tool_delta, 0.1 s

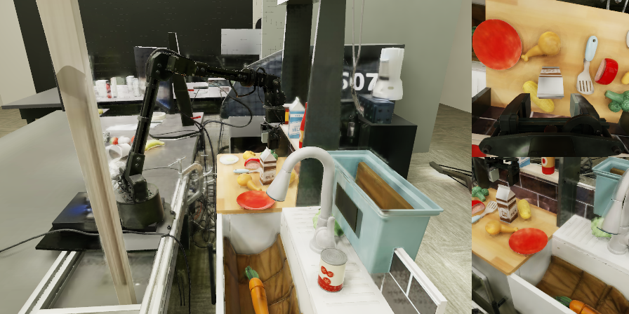R 86 280 813, -1 100 -1, -21 0 98, 50. Camera 543, -1 37 93, 100 2 0

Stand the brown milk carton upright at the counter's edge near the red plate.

R500500500500500500500
